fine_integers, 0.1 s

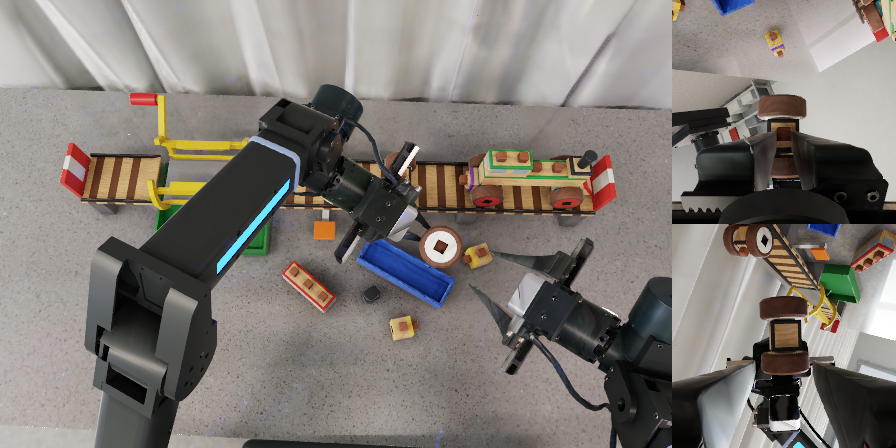R 288 -176 264, 62 70 -37, -79 52 -34, 45. L 349 -105 240, -38 -82 -43, 74 -55 38, 13. Camera 150 3 845, 33 1 -94, -1 -100 -1
28817,-17641,26375,-11249,16064,3096,4536,34926,-10463,23977,20370,7384,-9623,1327

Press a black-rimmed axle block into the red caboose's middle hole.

29540,-17246,26661,-11233,15815,2852,4638,34203,-11359,25183,19652,7382,-10247,0
